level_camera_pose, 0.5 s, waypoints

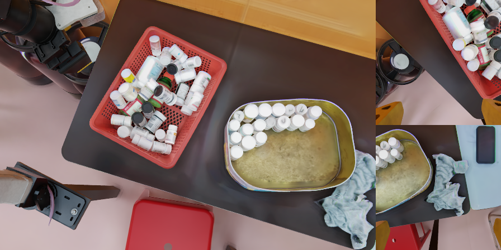R 372 463 -56, 19 89 41, 90 1 -43, 94. L -212 526 272, 24 95 19, 51 4 -86, 71. Camera 768, 1 98 21, 100 -1 0
R593616236519589541590501457094 L447632318524595519551504414071

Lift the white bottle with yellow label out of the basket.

L456638319520598502506501400058
